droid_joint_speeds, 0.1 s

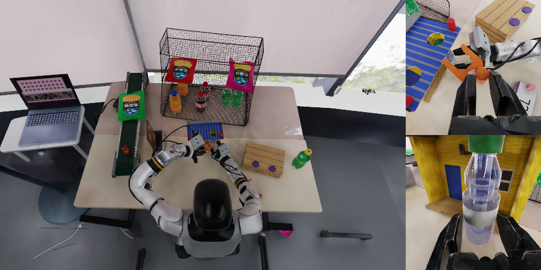R joints -43 -18 42 49 39 -20 9, 441 -37 45, 85 51 -15, 52 -86 1, 40. L joints -75 59 -49 -7 -74 50 -21, 335 15 181, 34 -73 -59, -91 -42 0, 15. Camera -146 44 1126, 51 -2 -86, -1 -100 2

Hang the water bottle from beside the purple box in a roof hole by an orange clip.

[0.00, 0.00, 0.00, 0.00, 0.00, 0.00, 0.00, 1.00, 0.03, 0.01, 0.00, 0.00, 0.02, -0.02, -0.02, 1.00]
